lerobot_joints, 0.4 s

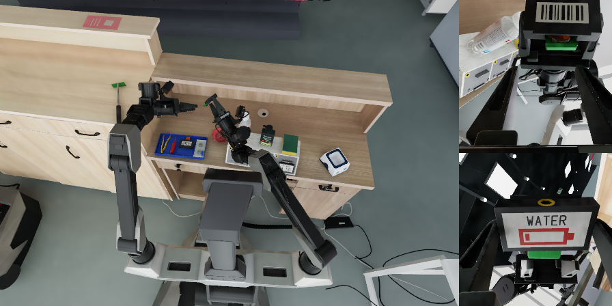R joints 40 157 -121 -75 5 80, 516 83 377, 63 54 55, 49 28 -83, 76. L joints -3 123 -111 17 -64 -23, 488 157 372, 30 -92 -24, -45 -36 82, 49. Camera -152 -27 1104, 51 3 -86, 6 -100 -1
{"right_j1.pos": 40.0, "right_j2.pos": 157.1, "right_j3.pos": -121.3, "right_j4.pos": -74.6, "right_j5.pos": 5.0, "right_j6.pos": 80.4, "right_grip.pos": 72, "left_j1.pos": -3.4, "left_j2.pos": 123.3, "left_j3.pos": -110.8, "left_j4.pos": 16.7, "left_j5.pos": -63.7, "left_j6.pos": -23.3, "left_grip.pos": 47}

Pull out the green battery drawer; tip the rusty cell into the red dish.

{"right_j1.pos": 40.3, "right_j2.pos": 157.8, "right_j3.pos": -122.0, "right_j4.pos": -74.4, "right_j5.pos": 3.9, "right_j6.pos": 82.8, "right_grip.pos": 33, "left_j1.pos": -3.7, "left_j2.pos": 123.8, "left_j3.pos": -113.4, "left_j4.pos": 16.9, "left_j5.pos": -66.1, "left_j6.pos": -25.8, "left_grip.pos": 48}
